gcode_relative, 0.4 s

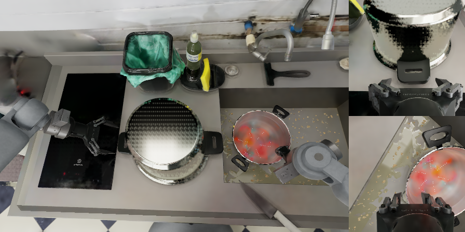R 356 -343 -20, 26 -9 -96, 82 54 17, 46. L 401 280 55, -1 -69 -72, -100 0 2, 101. Camera 150 -1 858, 40 7 -91, 3 -100 -7

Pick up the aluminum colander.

T1 G91 G1 X0.0 Y-4.5 Z-2.1 A-1.0 B-0.6 C0.3 S44.9
T2 G91 G1 X0.0 Y0.0 Z0.0 A0.0 B0.0 C0.0 S101.8
